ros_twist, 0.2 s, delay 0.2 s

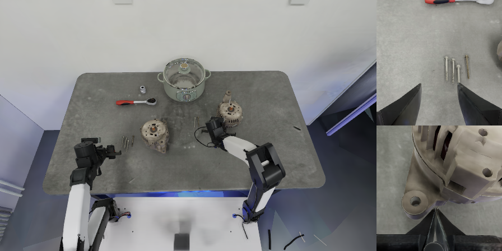R 416 -193 43, 67 -20 -72, -19 -98 9, 0. L 259 334 157, 74 4 -68, 5 -100 0, 39. Camera -107 -16 979, 50 -1 -86, 0 -100 1

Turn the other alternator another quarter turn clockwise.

right_twist: {linear: {x: 0.102, y: 0.042, z: -0.009}, angular: {x: -0.14, y: -0.46, z: -0.32}}
right_gripper: {position: 0.000}
left_twist: {linear: {x: 0.000, y: 0.000, z: 0.000}, angular: {x: 0.00, y: 0.00, z: 0.00}}
left_gripper: {position: 0.040}
